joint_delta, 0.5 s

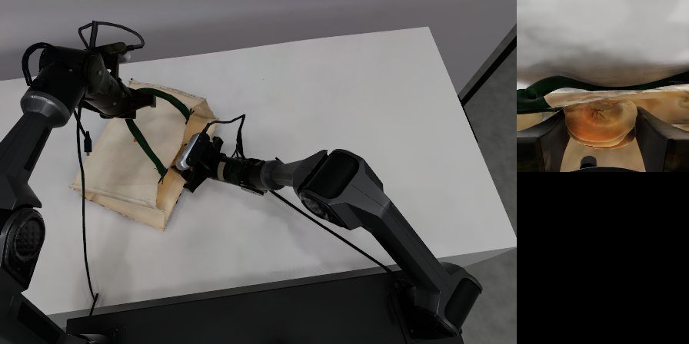R joints 40 147 -83 -22 -34 13, 406 133 51, 51 73 -46, -82 57 -1, 56. L joints -16 111 -93 5 60 -11, 435 210 230, 29 -4 -96, 12 99 0, 13. Camera -13 10 880, 40 -6 -92, -14 -99 0

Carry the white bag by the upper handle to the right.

R511536443491538529531 L500500501498498508487
